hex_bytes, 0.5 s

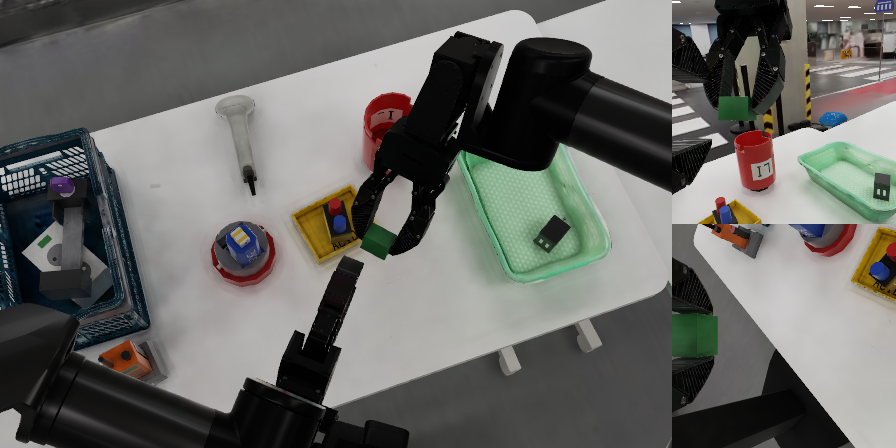R 57 862 318, -30 82 -49, 86 2 -50, 35. L 13 847 256, 34 32 88, -15 95 -28, 48. Camera 1166, 0 93 36, 100 0 0

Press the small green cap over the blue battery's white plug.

78976B8527758216CAFFF800800800800800800898
